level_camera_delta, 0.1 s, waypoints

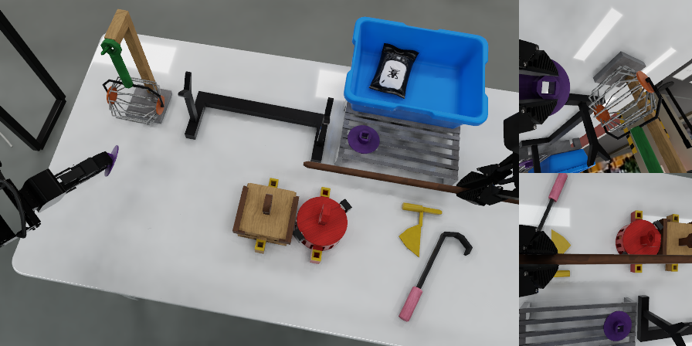R 355 675 254, -42 91 7, 19 1 98, 13. L -336 804 373, 61 39 69, 57 -82 -3, 26. Camera 896, 0 92 39, 100 0 0

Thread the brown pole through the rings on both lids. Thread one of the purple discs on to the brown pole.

R539523472491500502487 L537499483498503482487
